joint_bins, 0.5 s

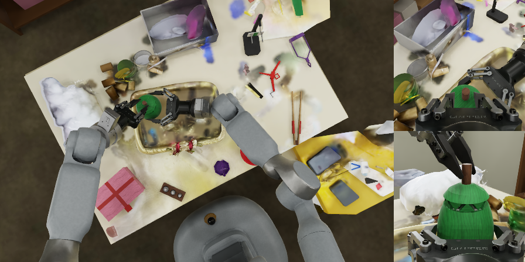R joints -23 76 -16 31 29 14 -46, 698 -24 72, 51 82 -27, 85 -53 0, 91. L joints -21 -72 93 -50 -84 19 34, 697 -23 166, 27 -58 -77, -91 -42 0, 33. Camera 469 -108 1263, 5 -3 -100, -47 -88 0

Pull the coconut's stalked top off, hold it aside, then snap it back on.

128 128 128 128 128 128 128 176 132 128 122 130 134 129 129 0
